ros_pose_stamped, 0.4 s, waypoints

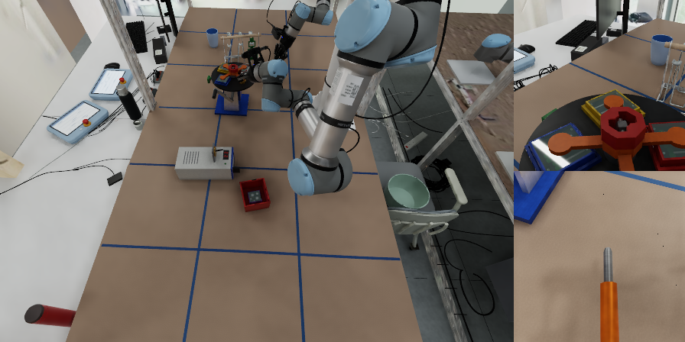R 297 -297 112, 42 15 -90, 33 -94 -1, 14. L 468 47 265, 51 -64 -57, -79 -61 -1, 0. Camera 377 1107 1048, 1 -55 -83, -100 -3 1
right_pose: {position: {x: 0.2968, y: -0.2969, z: 0.1122}, orientation: {x: -0.960, y: -0.161, z: -0.224, w: 0.042}}
right_gripper: {position: 0.0139}
left_pose: {position: {x: 0.4682, y: 0.0471, z: 0.2649}, orientation: {x: 0.796, y: -0.391, z: 0.416, w: 0.200}}
left_gripper: {position: 0.0000}

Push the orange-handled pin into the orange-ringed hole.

right_pose: {position: {x: 0.3505, y: -0.2706, z: 0.0751}, orientation: {x: -0.930, y: -0.322, z: -0.169, w: 0.049}}
right_gripper: {position: 0.0001}
left_pose: {position: {x: 0.4684, y: 0.0472, z: 0.2650}, orientation: {x: 0.797, y: -0.391, z: 0.416, w: 0.199}}
